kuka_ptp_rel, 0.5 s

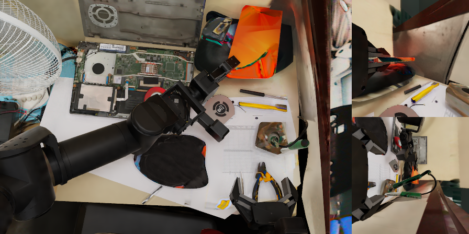R joints 54 -10 0 -117 -6 -16 3, 250 -226 110, 95 15 -27, 16 -99 0, 107. L joints -31 10 -70 -63 -55 13 22, 512 -131 113, 76 -65 0, 1 0 -100, 14. Camera 148 29 849, 27 -5 -96, 14 -99 9

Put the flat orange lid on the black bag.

L: PTP_REL {A1 -0.11, A2 -0.63, A3 -0.26, A4 1.67, A5 0.24, A6 -0.43, A7 1.01}
L: GRIP(0.0)
